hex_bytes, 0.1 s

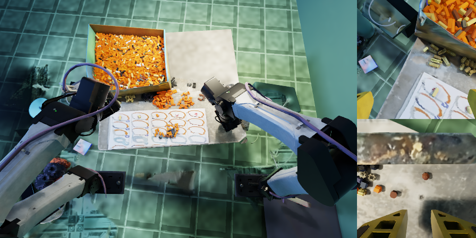R 182 686 178, 25 97 6, 39 -4 -92, 22. L -286 595 193, -28 86 43, 84 0 54, 94. Camera 725, -1 97 25, 100 1 0

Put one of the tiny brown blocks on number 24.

8208118088047FB808C1E800800800800800800007
